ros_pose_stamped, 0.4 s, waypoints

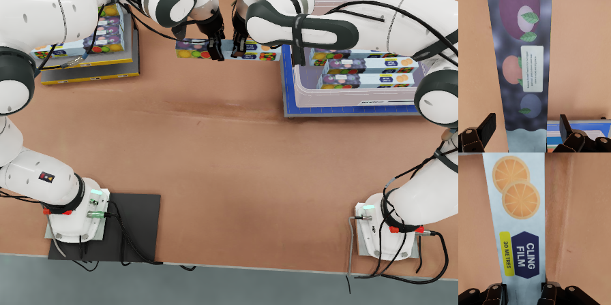R 448 14 284, -1 24 -97, -100 -2 0, 37. L 447 54 286, 1 -25 -97, 100 1 1, 80. Camera -196 -1 1142, 33 1 -94, 5 -100 0
right_pose: {position: {x: 0.4484, y: 0.0142, z: 0.2841}, orientation: {x: -0.709, y: 0.695, z: 0.086, w: 0.083}}
right_gripper: {position: 0.0372}
left_pose: {position: {x: 0.4469, y: 0.0536, z: 0.2859}, orientation: {x: 0.697, y: 0.706, z: -0.086, w: 0.093}}
left_gripper: {position: 0.0800}

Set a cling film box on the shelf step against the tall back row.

right_pose: {position: {x: 0.4482, y: 0.0149, z: 0.2836}, orientation: {x: -0.707, y: 0.696, z: 0.090, w: 0.084}}
right_gripper: {position: 0.0002}
left_pose: {position: {x: 0.4455, y: 0.0552, z: 0.2866}, orientation: {x: 0.695, y: 0.707, z: -0.091, w: 0.093}}
left_gripper: {position: 0.0069}
